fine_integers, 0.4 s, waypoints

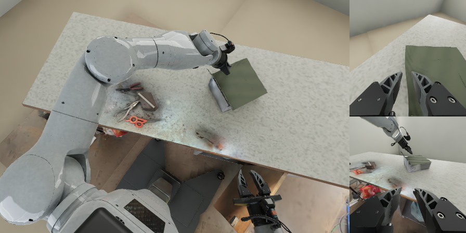R 301 -213 138, 70 58 -42, 64 -77 0, 33. L 684 74 104, 57 -35 -74, -52 -86 0, 22. Camera 181 9 757, 23 17 -96, 58 -82 -1
30084,-21342,13843,-22339,-8096,-14265,3335,68372,7432,10404,26650,-7405,10214,2224

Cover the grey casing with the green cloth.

30089,-21352,13856,-22356,-8100,-14269,3366,68317,7417,11223,26624,-7465,10183,2424
